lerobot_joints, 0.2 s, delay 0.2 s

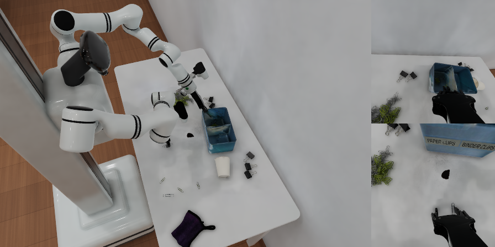R joints 68 113 -152 -65 64 65 79, 265 -22 15, 0 5 -100, 1 -100 -5, 62. L joints -73 -94 154 64 -66 -37 -63, 482 5 130, 42 -32 -85, -17 -95 28, 6. Camera 129 -678 1088, 20 54 -82, 94 -34 0
{"right_j1.pos": 67.7, "right_j2.pos": 113.5, "right_j3.pos": -151.8, "right_j4.pos": -65.1, "right_j5.pos": 63.8, "right_j6.pos": 65.5, "right_j7.pos": 79.3, "right_grip.pos": 99, "left_j1.pos": -72.6, "left_j2.pos": -93.6, "left_j3.pos": 154.0, "left_j4.pos": 63.5, "left_j5.pos": -66.0, "left_j6.pos": -37.4, "left_j7.pos": -63.1, "left_grip.pos": 9}

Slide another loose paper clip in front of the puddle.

{"right_j1.pos": 71.2, "right_j2.pos": 117.6, "right_j3.pos": -150.2, "right_j4.pos": -59.5, "right_j5.pos": 64.9, "right_j6.pos": 65.7, "right_j7.pos": 78.6, "right_grip.pos": 100, "left_j1.pos": -74.6, "left_j2.pos": -104.3, "left_j3.pos": 153.9, "left_j4.pos": 43.4, "left_j5.pos": -71.6, "left_j6.pos": -30.7, "left_j7.pos": -47.4, "left_grip.pos": 0}
